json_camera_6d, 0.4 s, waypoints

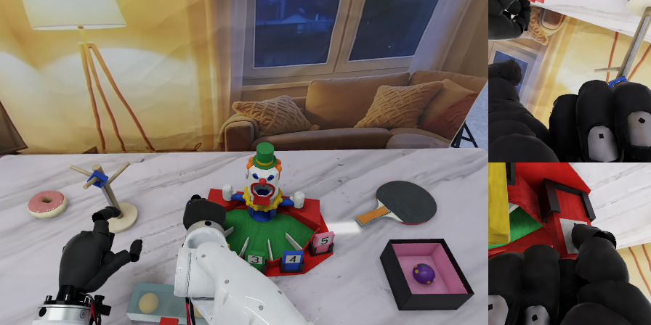R -116 142 761, -43 40 81, -52 63 -58, 8, tips -47 -119 187, -38 -134 192, -50 -116 104, -25 -109 113, -14 -106 107. L -235 138 611, 59 -30 75, -63 -75 20, 56, tips -35 104 213, -20 166 217, -23 116 122, -2 109 119, 11 106 111. Camera 695, -1 -72 -69
{"right": {"position": [-0.116, 0.142, 0.761], "rotation": [0.743, 0.667, 0.061, -0.517, 0.629, -0.581], "gripper": 0.008, "thumb": [-0.047, -0.119, 0.187], "index": [-0.038, -0.134, 0.192], "middle": [-0.050, -0.116, 0.104], "ring": [-0.025, -0.109, 0.113], "little": [-0.014, -0.106, 0.107]}, "left": {"position": [-0.235, 0.138, 0.611], "rotation": [-0.496, 0.593, 0.634, -0.633, -0.747, 0.203], "gripper": 0.056, "thumb": [-0.035, 0.104, 0.213], "index": [-0.020, 0.166, 0.217], "middle": [-0.023, 0.116, 0.122], "ring": [-0.002, 0.109, 0.119], "little": [0.011, 0.106, 0.111]}}

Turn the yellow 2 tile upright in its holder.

{"right": {"position": [-0.116, 0.144, 0.762], "rotation": [0.741, 0.669, 0.062, -0.518, 0.627, -0.582], "gripper": 0.028, "thumb": [-0.054, -0.113, 0.190], "index": [-0.043, -0.145, 0.199], "middle": [-0.050, -0.116, 0.104], "ring": [-0.025, -0.109, 0.113], "little": [-0.014, -0.106, 0.107]}, "left": {"position": [-0.235, 0.138, 0.611], "rotation": [-0.496, 0.593, 0.635, -0.633, -0.747, 0.203], "gripper": 0.060, "thumb": [-0.034, 0.104, 0.213], "index": [-0.020, 0.166, 0.217], "middle": [-0.023, 0.116, 0.122], "ring": [-0.002, 0.109, 0.119], "little": [0.011, 0.106, 0.111]}}
